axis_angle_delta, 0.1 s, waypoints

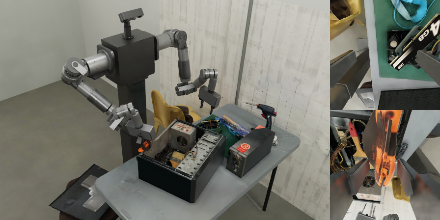R 426 -222 228, -5 31 -95, -93 -36 -7, 36. L 342 377 138, -13 -2 -99, 99 3 -13, 79. Camera 1502 -1046 1374, -61 55 -56, 67 74 0

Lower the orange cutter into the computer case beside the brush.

right position: 1.2 8.1 -0.2; rotation: -0.74 0.66 0.14 1.0; gripper: 1.4
left position: 0.1 0.0 0.0; rotation: 0.54 -0.82 0.20 0.3; gripper: 8.0
